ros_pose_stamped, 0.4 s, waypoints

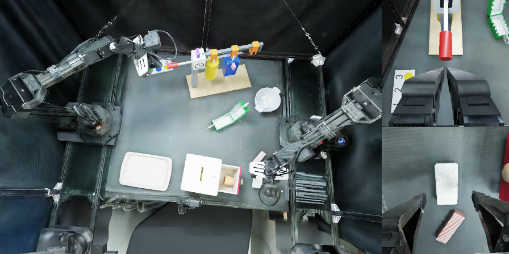R -196 -275 59, -26 4 -97, 11 99 1, 64. L 197 176 258, 18 -62 -76, -96 -28 0, 0. Camera -275 21 1054, 27 2 -96, 7 -100 0
right_pose: {position: {x: -0.1964, y: -0.2749, z: 0.0586}, orientation: {x: -0.056, y: -0.990, z: -0.011, w: 0.131}}
right_gripper: {position: 0.0639}
left_pose: {position: {x: 0.1968, y: 0.1760, z: 0.2579}, orientation: {x: 0.751, y: -0.564, z: 0.274, w: 0.206}}
left_gripper: {position: 0.0000}

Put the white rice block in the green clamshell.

right_pose: {position: {x: -0.2046, y: -0.2760, z: 0.0217}, orientation: {x: -0.052, y: -0.990, z: -0.009, w: 0.129}}
right_gripper: {position: 0.0650}
left_pose: {position: {x: 0.1968, y: 0.1760, z: 0.2579}, orientation: {x: 0.752, y: -0.564, z: 0.273, w: 0.206}}
